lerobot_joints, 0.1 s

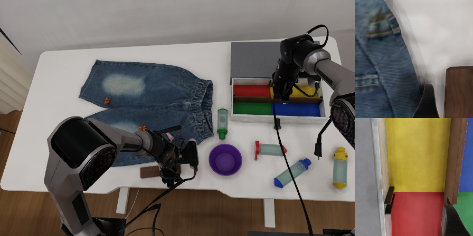R joints 14 132 -99 -1 59 108, 443 -193 82, 1 1 -100, -100 4 -1, 22. L joints -38 115 -40 2 19 41, 205 145 12, 0 0 -100, -99 -14 0, 59. Camera 1 1 856, 41 15 -90, 5 -99 -14
{"right_j1.pos": 14.0, "right_j2.pos": 131.8, "right_j3.pos": -99.3, "right_j4.pos": -0.9, "right_j5.pos": 59.4, "right_j6.pos": 108.0, "right_grip.pos": 22, "left_j1.pos": -38.3, "left_j2.pos": 114.8, "left_j3.pos": -39.7, "left_j4.pos": 2.2, "left_j5.pos": 18.7, "left_j6.pos": 41.4, "left_grip.pos": 59}

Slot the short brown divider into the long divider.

{"right_j1.pos": 14.0, "right_j2.pos": 131.8, "right_j3.pos": -99.3, "right_j4.pos": -0.9, "right_j5.pos": 59.4, "right_j6.pos": 108.0, "right_grip.pos": 22, "left_j1.pos": -38.3, "left_j2.pos": 114.8, "left_j3.pos": -39.6, "left_j4.pos": 2.3, "left_j5.pos": 18.7, "left_j6.pos": 41.4, "left_grip.pos": 56}
